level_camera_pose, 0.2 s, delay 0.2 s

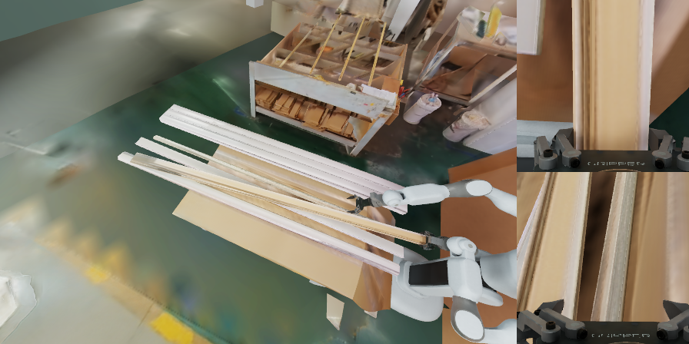R 662 1196 414, -55 82 15, 27 1 96, 101. L 1131 1238 185, 17 95 27, 28 -31 91, 74. Camera 1304, 1 86 50, 100 -1 0
R665799353445582515527501596101 L783809296517595527528469591074

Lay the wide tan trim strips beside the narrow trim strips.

R666799353445582515527500596102 L794809304518595527527469591033
